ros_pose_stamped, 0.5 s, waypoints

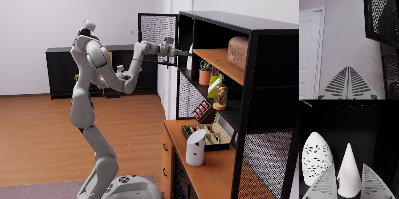R 538 82 628, 98 10 -19, 11 -99 1, 79. L 304 674 382, 96 9 25, 9 -100 0, 0. Base. Camera -197 -1864 1039, 21 92 -34, 97 -22 0
right_pose: {position: {x: 0.5375, y: 0.0815, z: 0.6281}, orientation: {x: -0.771, y: -0.043, z: -0.634, w: 0.031}}
right_gripper: {position: 0.0791}
left_pose: {position: {x: 0.3036, y: 0.6742, z: 0.3821}, orientation: {x: -0.610, y: -0.027, z: -0.791, w: 0.036}}
left_gripper: {position: 0.0000}
base: {forward: 0.0000, left: 0.0000, turn_left: 0.000}

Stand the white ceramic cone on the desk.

right_pose: {position: {x: 0.6242, y: 0.0874, z: 0.6147}, orientation: {x: -0.768, y: -0.036, z: -0.639, w: 0.031}}
right_gripper: {position: 0.0789}
left_pose: {position: {x: 0.3036, y: 0.6741, z: 0.3819}, orientation: {x: -0.610, y: -0.027, z: -0.791, w: 0.036}}
base: {forward: -0.0001, left: 0.0000, turn_left: 0.000}
